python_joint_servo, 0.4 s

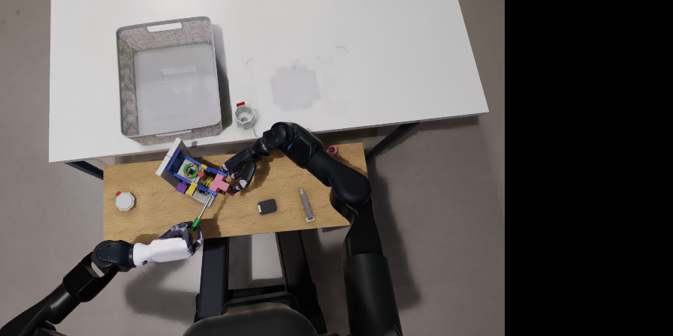R joints -66 -18 73 47 42 -7 60, 375 15 77, -83 55 4, 49 77 -42, 8, tips -54 95 158, -58 127 169, -48 91 112, -66 101 104, -85 106 97. L joints -27 61 -52 -23 112 -5 43, 296 118 105, 69 -60 -41, -61 -78 11, 14, tips -4 99 162, -6 142 168, 13 109 112, 26 107 111, 47 108 113. Camera 208 -24 1061, 22 -3 -97, -16 -99 -1
right.servo_j([-1.158, -0.311, 1.271, 0.812, 0.734, -0.118, 1.045])
right.gripper.move(0.008)
right.move_thumb(-0.054, 0.095, 0.158)
right.move_index(-0.058, 0.127, 0.169)
right.move_middle(-0.048, 0.091, 0.112)
right.move_ring(-0.066, 0.101, 0.104)
right.move_little(-0.085, 0.106, 0.097)
left.servo_j([-0.466, 1.071, -0.914, -0.402, 1.951, -0.085, 0.753])
left.gripper.move(0.014)
left.move_thumb(-0.004, 0.099, 0.162)
left.move_index(-0.006, 0.142, 0.168)
left.move_middle(0.013, 0.109, 0.112)
left.move_ring(0.026, 0.107, 0.111)
left.move_little(0.047, 0.108, 0.113)

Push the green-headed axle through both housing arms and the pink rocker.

right.gripper.move(0.000)
left.servo_j([-0.487, 1.056, -0.914, -0.395, 1.944, -0.101, 0.744])
left.gripper.move(0.000)
left.move_thumb(-0.005, 0.098, 0.162)
